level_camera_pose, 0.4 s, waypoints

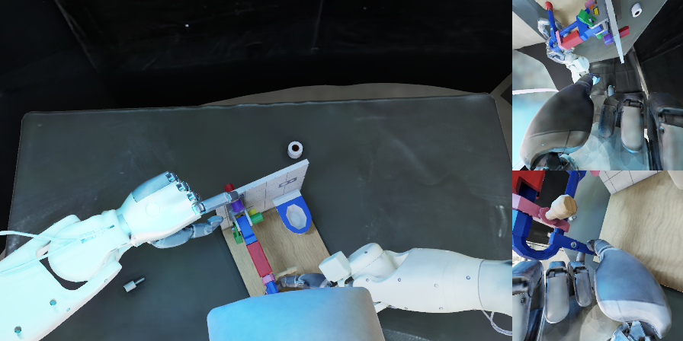R 29 966 73, -90 24 35, 37 3 93, 13, tips -38 -85 194, -36 -104 194, -20 -77 98, -1 -80 91, 17 -86 81. L -56 729 191, 61 74 29, 47 -63 61, 30, tips -47 78 196, -45 116 196, -20 75 101, 1 78 94, 18 84 83. Camera 1037, 0 94 33, 100 0 0
R507742268410524535537503593013t500500500i500500500m500500500r500500500l500500500 L486682298561574529547437561030t500500500i500500500m500500500r500500500l500500500

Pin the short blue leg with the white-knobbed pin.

R507742268410524536537503593000 L455706287564568537508446584033t500501500i500499500
